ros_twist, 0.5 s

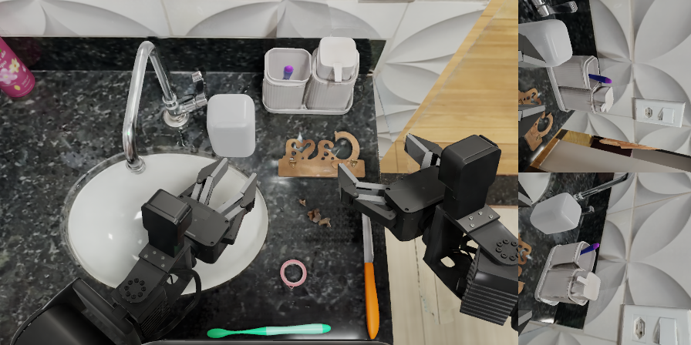R 379 -142 202, 80 42 -43, 43 -90 -8, 95. L 363 37 148, 84 -48 -27, -48 -87 6, 41. Camera 157 2 757, 33 0 -94, 1 -100 0

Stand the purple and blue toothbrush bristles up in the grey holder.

right_twist: {linear: {x: -0.001, y: 0.004, z: 0.000}, angular: {x: 0.00, y: 0.00, z: 0.01}}
right_gripper: {position: 0.096}
left_twist: {linear: {x: 0.175, y: -0.099, z: 0.021}, angular: {x: 0.15, y: -0.20, z: 0.48}}
left_gripper: {position: 0.040}
